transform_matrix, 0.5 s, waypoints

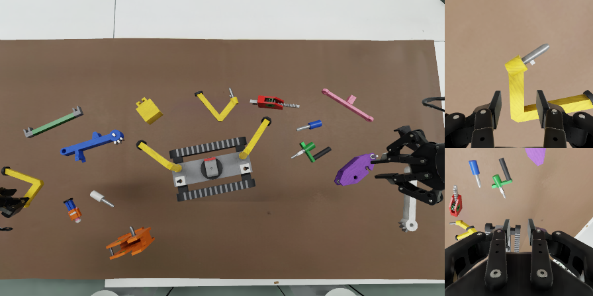R 473 -337 266, -2 33 -94, -97 -22 -5, 29. L 399 609 53, -1 5 -100, 55 83 4, 43. Camera 462 0 748, 11 0 -99, 0 -100 0
right matrix: 0.229 -0.973 -0.025 0.473 -0.917 -0.225 0.329 -0.337 -0.325 -0.053 -0.944 0.266; gripper: 0.029
left matrix: -0.832 0.554 -0.013 0.399 0.553 0.832 0.055 0.609 0.041 0.038 -0.998 0.053; gripper: 0.043

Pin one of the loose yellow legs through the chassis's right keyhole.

right matrix: 0.230 -0.973 -0.025 0.472 -0.918 -0.225 0.328 -0.337 -0.324 -0.053 -0.944 0.267
left matrix: -0.835 0.550 -0.014 0.395 0.548 0.834 0.056 0.610 0.043 0.038 -0.998 0.021
